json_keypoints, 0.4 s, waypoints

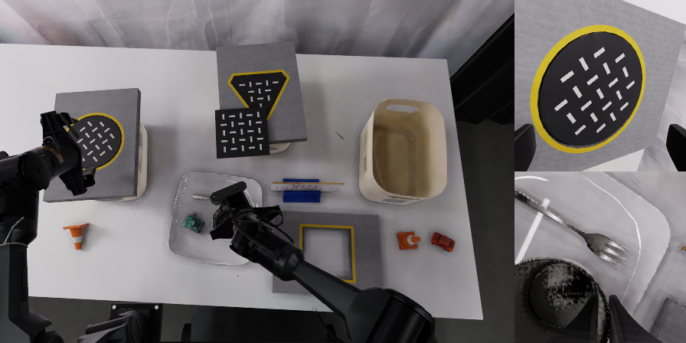R 263 45 80, 30 11 -95, 40 -92 2, 8. L 375 394 228, 52 14 -84, 81 24 54, 100. Camera 148 3 859, 29 2 -96, 4 -100 -1
{"right": {"points": [226.6, 31.8, 194.1, 257.2, 57.8, 80.2, 268.1, 32.6, 80.7]}, "left": {"points": [312.1, 377.5, 328.9, 423.1, 408.5, 260.5, 326.8, 380.2, 195.7]}}

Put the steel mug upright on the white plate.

{"right": {"points": [224.2, 36.9, 190.0, 256.8, 63.0, 77.0, 264.9, 44.7, 76.9]}, "left": {"points": [312.2, 377.4, 328.8, 423.3, 408.4, 260.5, 327.1, 379.9, 195.6]}}
